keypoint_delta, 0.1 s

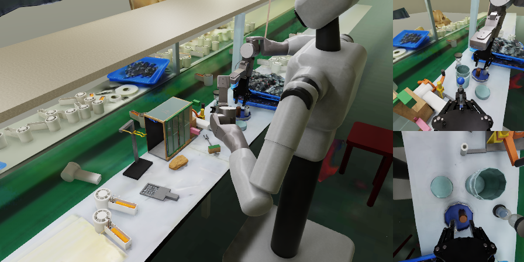R 210 743 1361, -11 98 -14, -79 0 61, 34. L 98 664 1173, 2 34 94, 100 0 -3, 6. Camera 825, 0 56 83, 100 1 0

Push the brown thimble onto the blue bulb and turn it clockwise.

R494498500506500498497500502 L500500500493500500506500500
